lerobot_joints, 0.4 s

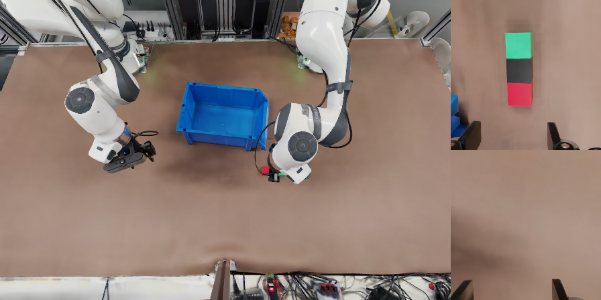R joints -4 18 24 -115 -12 142 7, 607 -305 178, 16 6 -98, 36 -93 0, 70. L joints -55 46 37 -80 -32 110 -98, 611 188 131, -11 -4 -99, 99 -6 -11, 60. Camera 829 27 939, -34 -2 -94, 0 100 -2
{"right_j1.pos": -3.7, "right_j2.pos": 18.2, "right_j3.pos": 23.6, "right_j4.pos": -115.4, "right_j5.pos": -11.6, "right_j6.pos": 142.3, "right_j7.pos": 6.8, "right_grip.pos": 82, "left_j1.pos": -55.2, "left_j2.pos": 46.0, "left_j3.pos": 36.7, "left_j4.pos": -80.4, "left_j5.pos": -32.1, "left_j6.pos": 109.8, "left_j7.pos": -98.2, "left_grip.pos": 71}

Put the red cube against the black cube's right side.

{"right_j1.pos": -3.7, "right_j2.pos": 18.2, "right_j3.pos": 23.6, "right_j4.pos": -115.4, "right_j5.pos": -11.6, "right_j6.pos": 142.3, "right_j7.pos": 6.8, "right_grip.pos": 83, "left_j1.pos": -56.4, "left_j2.pos": 45.8, "left_j3.pos": 37.7, "left_j4.pos": -81.0, "left_j5.pos": -30.2, "left_j6.pos": 109.3, "left_j7.pos": -100.0, "left_grip.pos": 70}
